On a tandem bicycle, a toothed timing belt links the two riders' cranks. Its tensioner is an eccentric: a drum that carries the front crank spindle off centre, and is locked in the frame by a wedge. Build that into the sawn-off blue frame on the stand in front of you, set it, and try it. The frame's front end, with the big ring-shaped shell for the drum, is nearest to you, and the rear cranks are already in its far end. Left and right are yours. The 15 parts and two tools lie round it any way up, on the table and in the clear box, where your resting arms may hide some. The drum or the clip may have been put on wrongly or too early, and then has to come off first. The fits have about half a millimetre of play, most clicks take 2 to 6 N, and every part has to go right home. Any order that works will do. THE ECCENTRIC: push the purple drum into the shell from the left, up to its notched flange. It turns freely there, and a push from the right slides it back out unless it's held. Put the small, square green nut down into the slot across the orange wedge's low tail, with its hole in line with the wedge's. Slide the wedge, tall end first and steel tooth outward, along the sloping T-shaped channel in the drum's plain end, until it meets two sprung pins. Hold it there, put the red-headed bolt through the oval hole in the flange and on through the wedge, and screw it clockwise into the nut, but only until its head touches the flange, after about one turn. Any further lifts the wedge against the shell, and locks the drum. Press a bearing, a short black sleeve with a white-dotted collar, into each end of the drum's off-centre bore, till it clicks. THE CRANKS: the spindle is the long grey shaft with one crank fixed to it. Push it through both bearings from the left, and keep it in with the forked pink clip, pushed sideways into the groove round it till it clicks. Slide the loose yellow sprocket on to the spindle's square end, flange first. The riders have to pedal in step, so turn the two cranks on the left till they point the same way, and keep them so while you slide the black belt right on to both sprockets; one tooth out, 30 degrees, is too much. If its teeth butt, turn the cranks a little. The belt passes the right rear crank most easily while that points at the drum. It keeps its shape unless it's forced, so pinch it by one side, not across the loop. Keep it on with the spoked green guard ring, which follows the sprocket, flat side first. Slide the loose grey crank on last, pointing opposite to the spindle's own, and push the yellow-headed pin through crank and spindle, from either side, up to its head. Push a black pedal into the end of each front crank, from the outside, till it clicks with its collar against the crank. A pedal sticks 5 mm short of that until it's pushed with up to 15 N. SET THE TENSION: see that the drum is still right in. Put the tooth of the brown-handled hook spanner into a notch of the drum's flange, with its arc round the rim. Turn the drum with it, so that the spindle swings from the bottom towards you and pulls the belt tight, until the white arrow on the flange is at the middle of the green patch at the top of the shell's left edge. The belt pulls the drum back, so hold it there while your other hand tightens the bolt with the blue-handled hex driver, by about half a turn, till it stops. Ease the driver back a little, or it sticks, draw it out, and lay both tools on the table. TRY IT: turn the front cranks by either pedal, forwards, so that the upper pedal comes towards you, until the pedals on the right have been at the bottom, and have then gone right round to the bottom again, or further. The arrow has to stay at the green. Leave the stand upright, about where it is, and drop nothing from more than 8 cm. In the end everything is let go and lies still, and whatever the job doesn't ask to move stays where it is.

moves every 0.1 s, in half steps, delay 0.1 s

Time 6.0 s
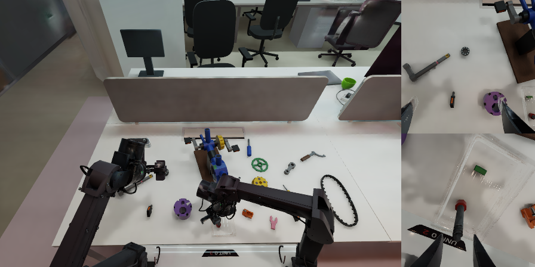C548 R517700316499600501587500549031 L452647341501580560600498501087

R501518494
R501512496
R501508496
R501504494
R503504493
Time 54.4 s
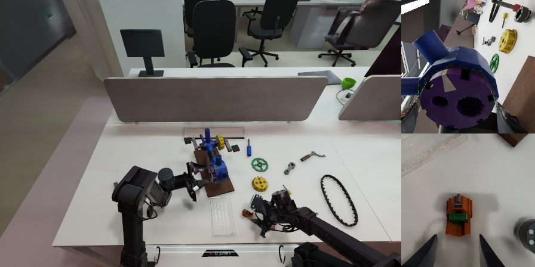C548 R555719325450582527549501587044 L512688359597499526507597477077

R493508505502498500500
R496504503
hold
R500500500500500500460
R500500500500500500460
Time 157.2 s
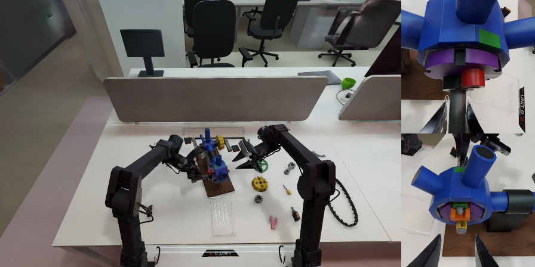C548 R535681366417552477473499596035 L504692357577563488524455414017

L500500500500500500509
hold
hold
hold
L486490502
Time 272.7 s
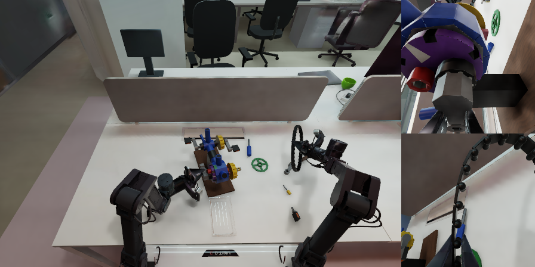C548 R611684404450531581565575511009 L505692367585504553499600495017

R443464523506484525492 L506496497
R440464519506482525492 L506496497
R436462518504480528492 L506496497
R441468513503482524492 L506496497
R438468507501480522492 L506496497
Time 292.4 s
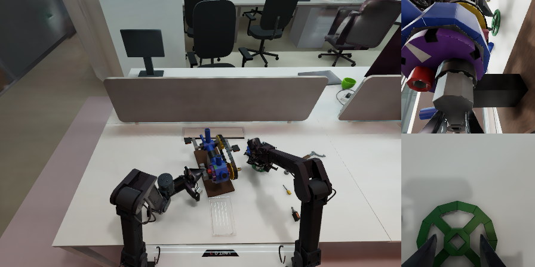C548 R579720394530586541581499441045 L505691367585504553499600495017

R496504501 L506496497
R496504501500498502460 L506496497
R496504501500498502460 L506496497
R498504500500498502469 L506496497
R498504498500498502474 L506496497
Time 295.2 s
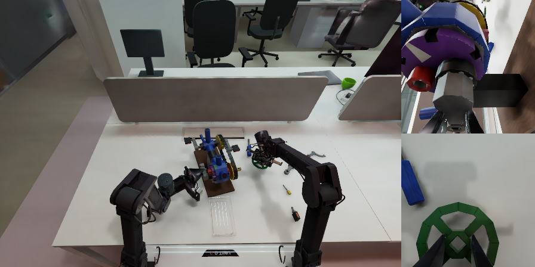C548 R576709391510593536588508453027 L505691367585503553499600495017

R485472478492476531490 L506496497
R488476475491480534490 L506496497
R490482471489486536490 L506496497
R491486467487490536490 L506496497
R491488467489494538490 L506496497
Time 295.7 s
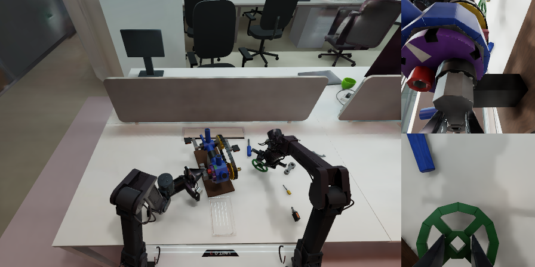C548 R573707384480595524588528462027 L505691367585503553499600495017

R493490467489496538490 L506496497
R492488471489500538490 L506496497
R490484473489502538490 L506496497
R488482475489504538490 L506496497
R489482477492506540490 L506496497
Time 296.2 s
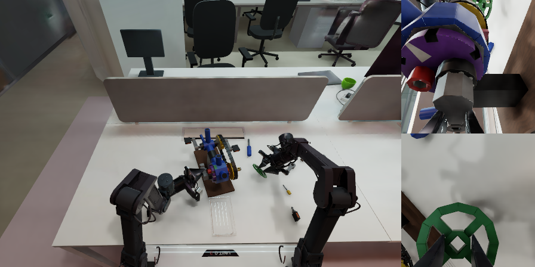C548 R571706375452587513575548455027 L505691367585503553499600495017

R484480484494508539490 L506496497
R482478488494510541490 L506496497
R477472495494510541490 L506496497
R476470500496512541490 L506496497
R472468502496512541490 L506496497
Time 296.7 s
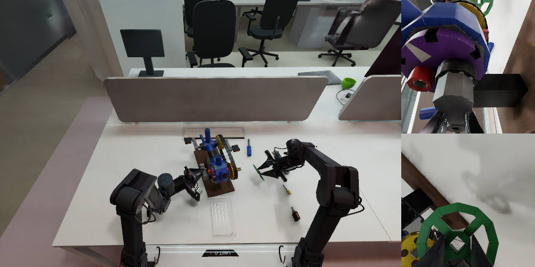C548 R568703371428569511552564444027 L505691367585503553499600495017

R469464507496512543490 L506496497
R463460509496510543490 L506496497
R459462510494510543490 L506496497
R453466507493506537490 L506496497
R452470505494502531490 L506496497
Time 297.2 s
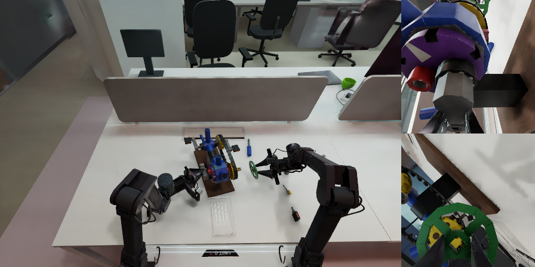C548 R560698371411544514525571434027 L505691367585503553499600495017

R460474504497500523490 L506496497
R470480502502500514490 L506496497
R476484502505500505490 L506496497
R478482501507500503490 L506496497
R480482501508500503490 L506496497
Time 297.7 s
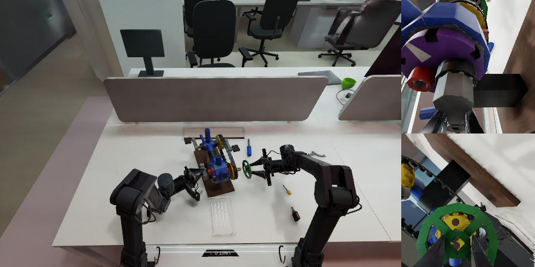C548 R552696371407534513516569429027 L505691367585503553499600495017

R484486500508500501490 L506496497
R484486502508500501490 L506496497
R484486502508500501490 L506496497
R488488504508500501490 L506496497
R495488505508500499490 L506496497
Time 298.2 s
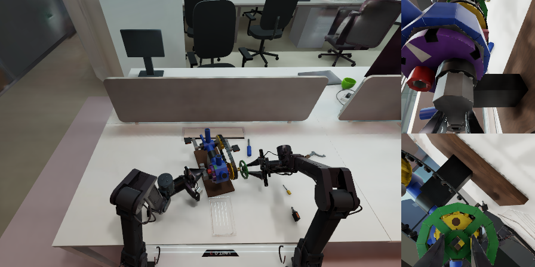C548 R548695370406533513515569429027 L505691367585503553499600495017

R499488506510500499490 L506496497
R499490504510500499490 L506496497
R499490504510500499490 L506496497
R501490504508500499490 L506496497
R501492504506500499490 L506496497
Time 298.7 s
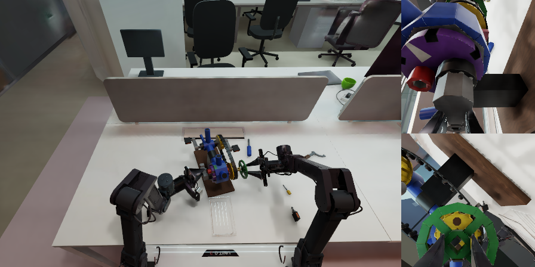C548 R547695370406533513515570430027 L505691367585503553499600495017

R501496504 L506496497
R501496504 L506496497
R500496502 L504496497
L506496497
L506496497
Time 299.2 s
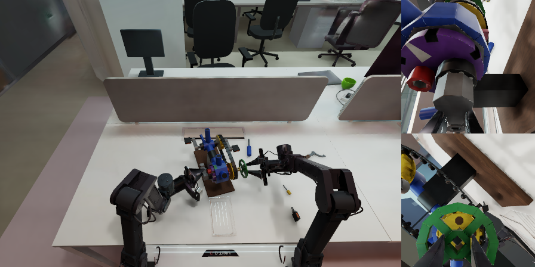C548 R548694370407533514515571432027 L505691367585503553499600495017

L504496497
L506496497
R496500501 L506496497
R492500499 L506496497
R490498497498498500490 L506496497
R489500496 L506496497
R492502497 L506496497
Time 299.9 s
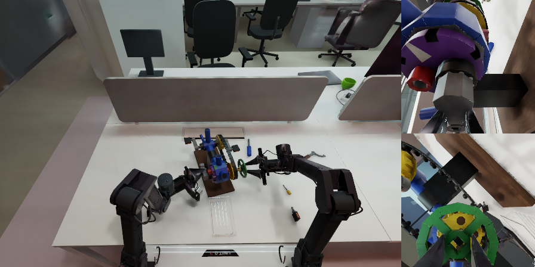C548 R546693370406533514516573433027 L505691367585503553499600495017

R493502497 L506496497
R493502497 L506496497
R493502497 L506496497
R491502495 L506496497
R489502496 L506496497
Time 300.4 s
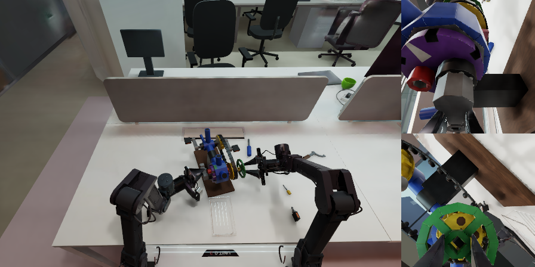C548 R545693370406533513516572432027 L505691367585503553499600495017

R487502496 L506496497
R485500496 L506496497
R492500497 L506496497
L506496497
L506496497
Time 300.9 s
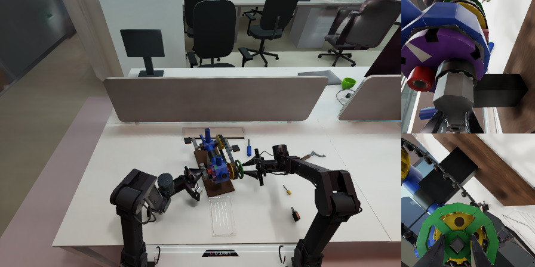C548 R543693369406533513516572432027 L505691367585503553499600495017

L506496497
L506496497
L504496497
L506496497
L506496497
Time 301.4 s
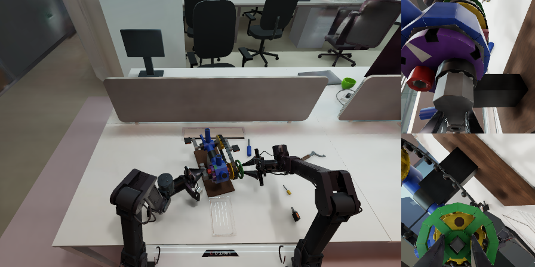C548 R543693369406533513516571432027 L505691367585503553499600495017

L506496497
L506496497
L506496497
L506496497
L506496497
R493500497 L506496497
R487498496 L506496497
R483498494500498500490 L506496497
R483498494 L506496497
R487498494 L506496497
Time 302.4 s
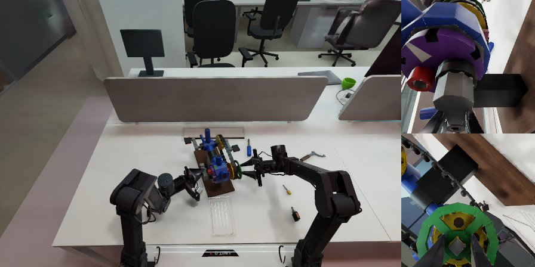C548 R540693369406533513516572432027 L505691367585503553499600495017

R489498494 L506496497
R487498494498498502490 L506496497
R489498494 L506496497
R491498493 L506496497
R491496493 L506496497
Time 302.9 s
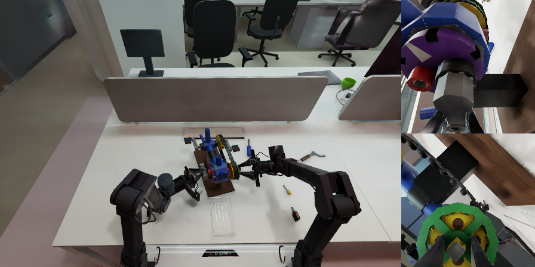C548 R538693368407533513516572432027 L505691367585503553499600495017

R491496493 L505496495
R491498493 L506496497
R491498493 L506496497
R491496493 L506496497
R491496493 L505496495
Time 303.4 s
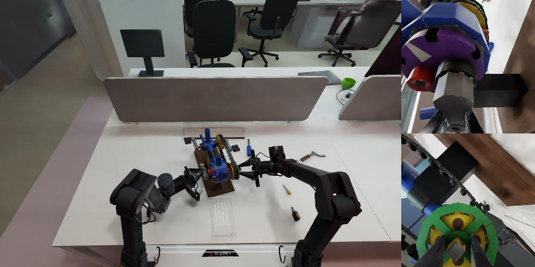C548 R538693368407533513516571432027 L505691367585503553499600495017

R491496493 L506496497
R493496495 L506496497
R493498495 L506496497
R493498493 L505496495
R493498495 L506496497
R493496495 L506496497
R493496495 L506496497
R493498495 L506496497
R495498497 L505496495
R500500500500500500490 L506496497
R500500500500500500514 L506496497
R500500500500500500511 L506496497
R500500500500500500510 L506496497
R507500505 L505496495
R507502505 L505496495
R507502505 L506496497
R520496501 L506496497
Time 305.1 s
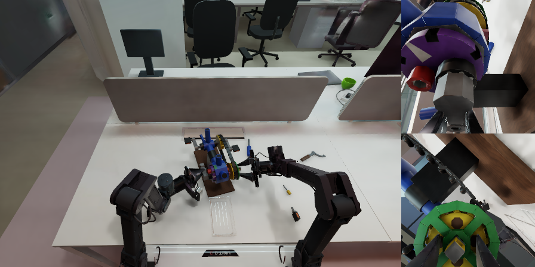C548 R537693367406533512516571432037 L505691367585503553499600495017

R530492500 L506496497
R530490496 L506496497
R524492497 L506496497
R518494495 L505496495
R518494495 L506496497
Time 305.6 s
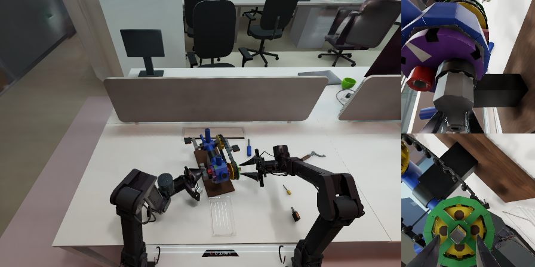C548 R542692367407533513515571431037 L505691367585503553499600495017

R516494496 L506496497
R516494496 L505496495
R516494498 L505496495
R514494496 L506496497
R508496497 L506498497
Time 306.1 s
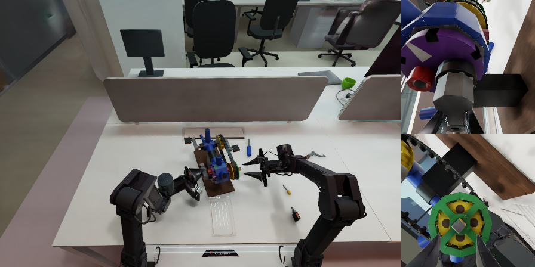C548 R546690367407533513516571432037 L505691367585503553499600495017

R504498497 L506496497
L506496497
L505496495
L505496495
L506496497
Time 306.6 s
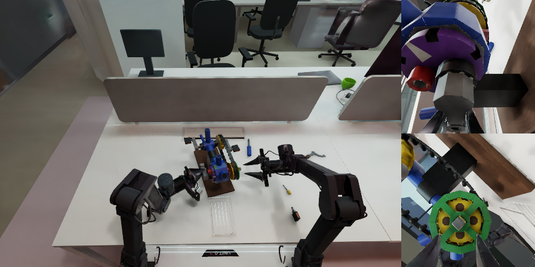C548 R547690367407533513516571432037 L505691367585503553499600495017

L506496497
L505496495
L506496497
L506496497
L505496495
L506496497
L506496497
R526494496501500496512 L506498497
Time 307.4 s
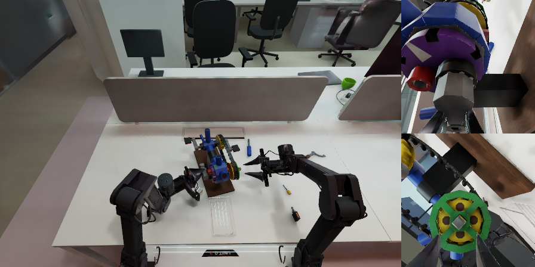C548 R547690367407533513516571432037 L505691367585503553499600495017

R552486494501500494512 L505496495
R567494490503502479507 L505496495
R566510484503500467500 L506496497
R558528483502498457500 L506496497
R553534486503496455500 L506496497
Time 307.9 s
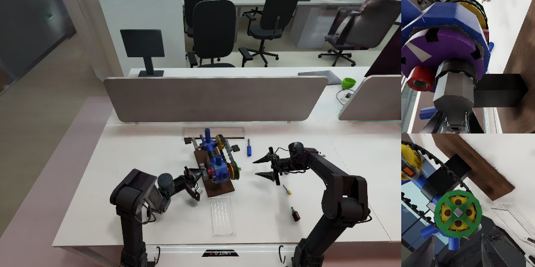C548 R559688366412544515524571434049 L505691367585503553499600495017

R549538489503496453500 L506496497
R549538493503496453500 L505496495
R550536497503496451500 L505496495
R552536498501496451500 L506496497
R553532502503498451500 L506496497
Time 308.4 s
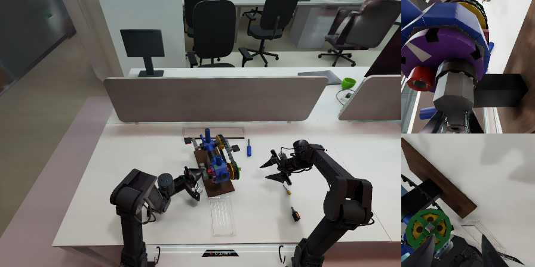C548 R570695365431570515549561437049 L505691367585503553499600495017

R553532504503498453500 L505496495
R556528508503500453500 L505496495
R561526513505502451500 L506496497
R561522517507504450500 L506496497
R564518521509504452500 L505498495
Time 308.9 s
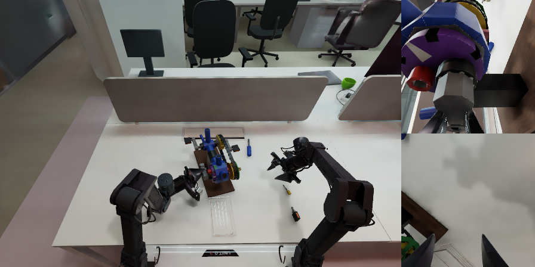C548 R581700366458589516567543439049 L505691367585503553499600495017

R564512525509506452500 L505496495
R567510527509508452500 L506496497
R567504531511508452500 L506496497
R570502534513510452500 L505496495
R568498538513514454500 L505496495
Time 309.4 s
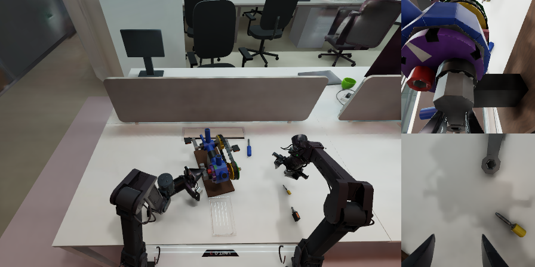C548 R595703371490597524576523439049 L505691367585503553499600495017

R568496538515516453500 L506496497
R569500542516518455500 L506498497
R571504544516518455500 L505498495
R563516541513516464500 L505496495
R554522535510514472500 L506496497
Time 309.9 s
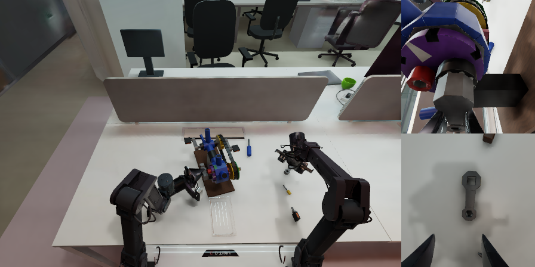C548 R608702380521592534575507435049 L505691367585503553499600495017

R543522530509512478500 L506496497
R535516521506510483500 L505498495
R528516514504508487500 L505496495
R524518509503506492500 L506496497
R519518507501504492500 L506496497
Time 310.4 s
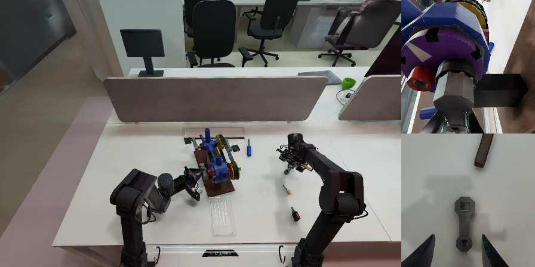C548 R614707386531587537573503431049 L505691367585503553499600495017

R519518507499504492500 L505496495
R517516506499504494500 L505498495
R517514508501504494500 L506498497
R517512508503504493500 L506496497
R515510506501504494500 L505496495
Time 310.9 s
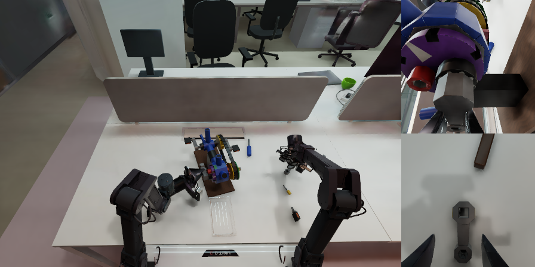C548 R615710387532587537573503431049 L505691367585503553499600495017

R512508502499504494500 L505496495
R510504501499504494500 L505498495
R510500501501504494500 L506498497
R510500501501504494500 L506496497
R510500501501504494500 L505496495
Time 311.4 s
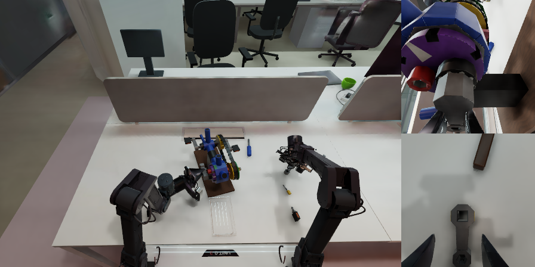C548 R616712388532587536572502431049 L505691367585503553499600495017

R508500501 L505496495
R504500499 L506496497
L505496495
L505496495
L506496497
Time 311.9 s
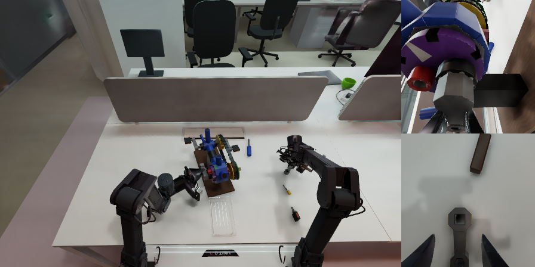C548 R617712388535586536572500430049 L505691367585503553499600495017

L506496497
L505496495
L505496495
R507516505 L506496497
R512530510 L506498497
R514534510 L505498495
R511522508 L505496495
R507516509 L505496495
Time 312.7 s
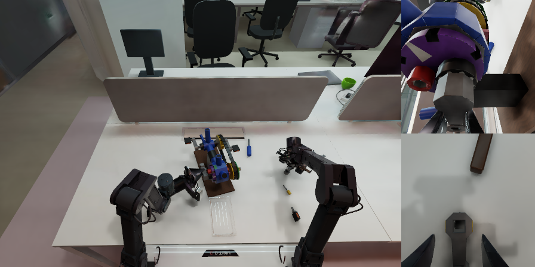C548 R619716389536586536571500429049 L505691367585503553499600495017

R505516509 L505496495
R503516508 L505498495
R505514507 L506498497
R505514507 L506496497
R505514509 L505496495
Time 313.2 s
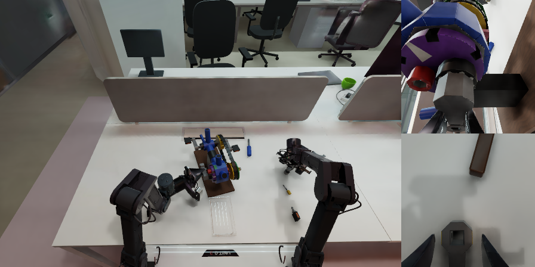C548 R620720390536586536571500429049 L505691367585503553499600495017

R503510508 L505496495
R501504506 L505496495
R499498506 L505496495
R499498504500496502460 L506498497
R499498504500496502460 L506496497
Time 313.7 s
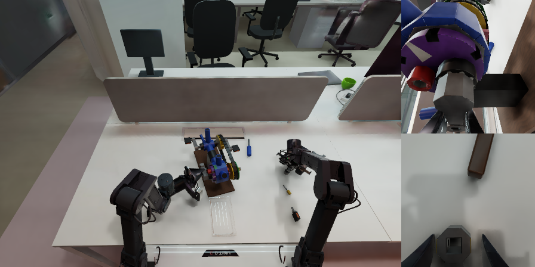C548 R621722391536586536571500429043 L505691367585503553499600495017

R500500502500498500464 L505496495
R500500502500498500469 L505496495
R500498502500500500469 L505496495
R500498500500500500469 L505498495
L505496495
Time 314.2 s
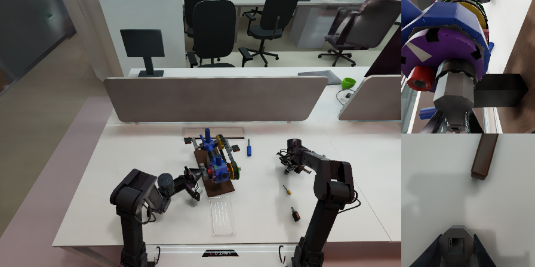C548 R621721391535586536572500430032 L505691367585503553499600495017

L505496495
L505496495
L506496497
L505498495
L505498495
L505496495
L506496497
L506498497
L505496495
L505496495
L505496495
L505496495
R500474500 L506496497
R500450500 L505496495
R504442497502496500490 L505498495
R507452493502490500490 L505496495
R506488485498486502490 L505496495
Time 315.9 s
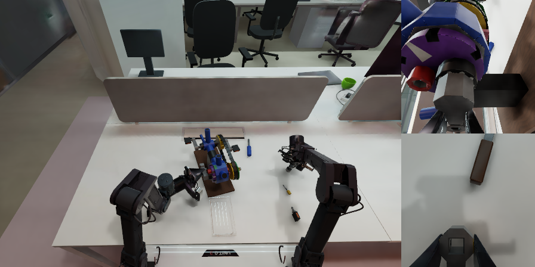C548 R621714391535586537573501431032 L505691367585503553499600495017

R508516483498484502490 L506498497
R503530492500488500490 L506496497
R501524504502492500490 L505496495
R498516512504496499490 L505496495
R497516508 L505496495
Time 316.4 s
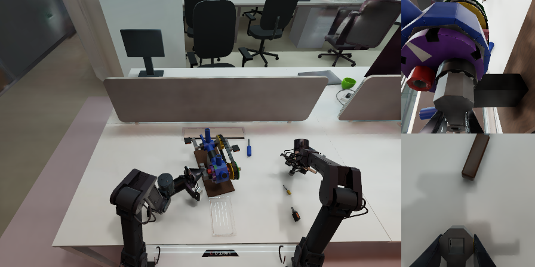C548 R623716388532587539577500436032 L505691367585503553499600495017

R497518505 L505496495
R497518505 L505498495
R497520507 L506496497
R497520505 L505496495
R497514507 L505496495
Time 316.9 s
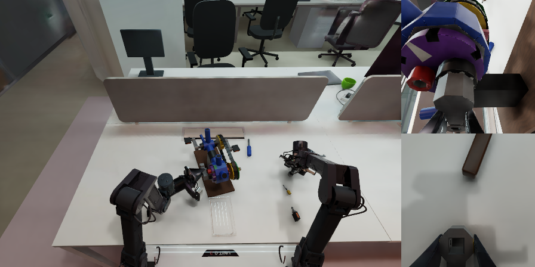C548 R623720388532587539577500436032 L505691367585503553499600495017

R499508506 L505496495
R497506507 L505498495
R497504505 L505498495
R497504505 L505496495
R499504504 L505496495
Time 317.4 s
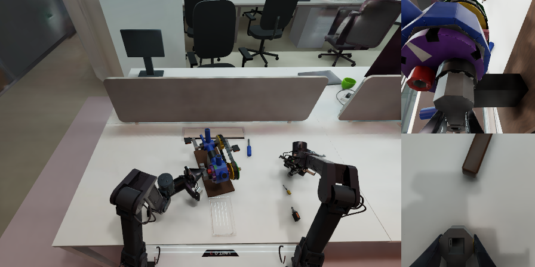C548 R623721388532587539577500436032 L505691367585503553499600495017

R497504505 L505498495
R498502502 L505496495
L505496495
L505498495
L505498495
L505496495
L505496495
L505498495
L505498495
L505496495
R500500500500500500519 L505496495
R500500500500500500519 L505498495
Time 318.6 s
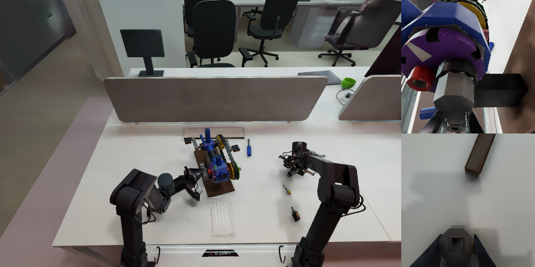C548 R623721388531587539578501437032 L505691367585503553499600495017

R500500500500500500516 L506498497
L505496495
L505496495
L505496495
L505496495
R495484493 L505498495
R490468485 L505498495
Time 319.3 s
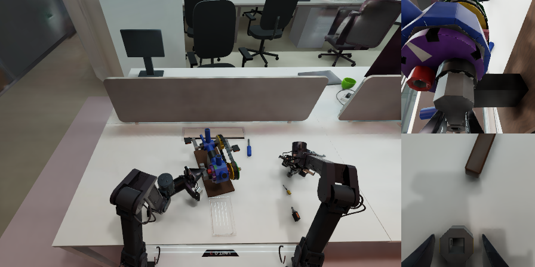C548 R623721388531587539578501437049 L505691367585503553499600495017

R483454478 L505496495
R480450475 L505496495
R489470479 L505498495
R496488486 L505496495
R501500492 L505496495
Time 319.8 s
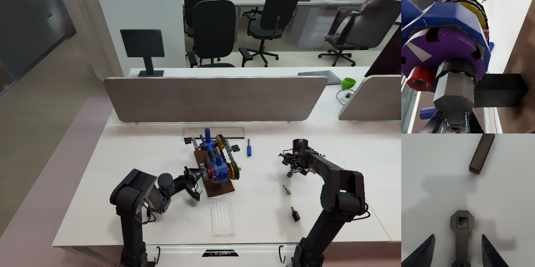C548 R619713385530586540579501438049 L505691367585503553499600495017

R503498493 L505496495
R503498493 L505498495
R501498494 L505498495
R501498496 L505496495
L505496495
L505498495
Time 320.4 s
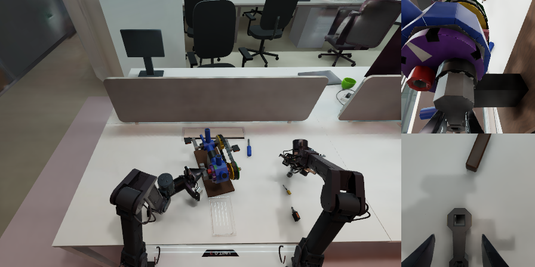C548 R619713385531587539578501437049 L505691367585503553499600495017

L505498495
L505496495
L505496495
L505496495
R493480491 L505498495
R485460482 L505498495
R490474489 L505496495
R500498500 L505496495
R507514507 L505498495
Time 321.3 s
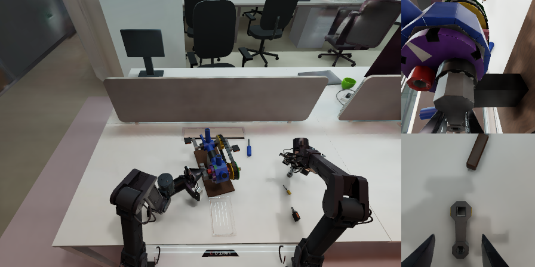C548 R618708382531586540578501437049 L505691367585503553499600495017

R507516509 L505496495
R508516511 L505498495
R508516513 L505498495
R505512509 L505496495
R503508506 L505496495
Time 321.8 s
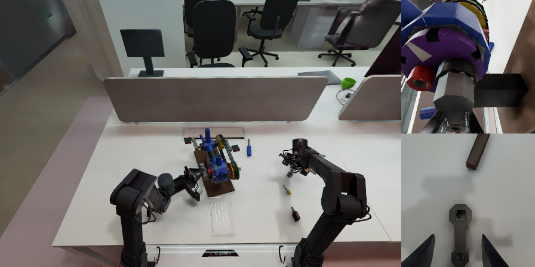C548 R619711384531587539578500437049 L505691367585503553499600495017

R503504504 L505498495
R503504504 L505498495
R501504504 L505496495
R501504504 L505496495
R501502504 L505498495
L505498495
